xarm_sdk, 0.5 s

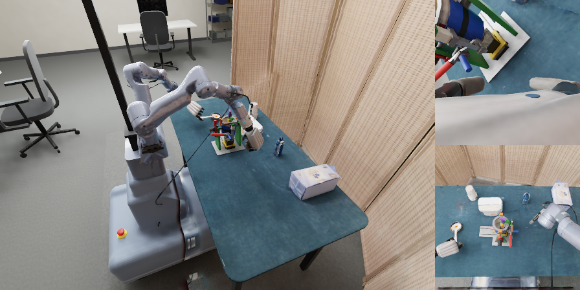R 486 -167 162, -5 71 -70, 64 -52 -56, 55, tips -11 100 120, -24 146 135, -28 82 82, -48 88 81, -64 89 70. L 349 330 49, 53 10 -84, 19 -98 0, 40, tips -16 103 112, -2 137 136, 8 89 66, 27 85 67, 45 85 61. Camera 66 -923 873, 24 73 -65, 95 -32 -1
right.set_servo_cartesian([485.9, -166.7, 162.2, -141.3, -25.5, 32.1])
right.set_gripper_position(452)
right.move_thumb(-11.4, 100.4, 120.4)
right.move_index(-24.2, 145.8, 135.0)
right.move_middle(-28.0, 81.9, 82.0)
right.move_ring(-47.9, 87.6, 81.0)
right.move_little(-64.2, 89.4, 69.9)
left.set_servo_cartesian([349.5, 329.5, 49.3, -180.0, -32.4, 11.0])
left.set_gripper_position(337)
left.move_thumb(-16.2, 102.7, 112.3)
left.move_index(-2.2, 136.5, 136.0)
left.move_middle(8.2, 88.7, 66.4)
left.move_ring(27.2, 85.5, 67.2)
left.move_little(45.0, 84.7, 60.8)

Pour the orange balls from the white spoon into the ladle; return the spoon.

right.set_servo_cartesian([486.0, -166.5, 162.3, -141.3, -25.5, 32.1])
right.set_gripper_position(515)
right.move_thumb(-11.4, 100.5, 120.2)
right.move_index(-24.2, 145.5, 135.0)
left.set_servo_cartesian([350.8, 330.2, 50.4, -180.3, -32.8, 11.1])
left.set_gripper_position(189)
left.move_thumb(-16.6, 106.0, 107.6)
left.move_index(-2.1, 131.1, 134.9)
left.move_ring(27.2, 85.4, 67.3)
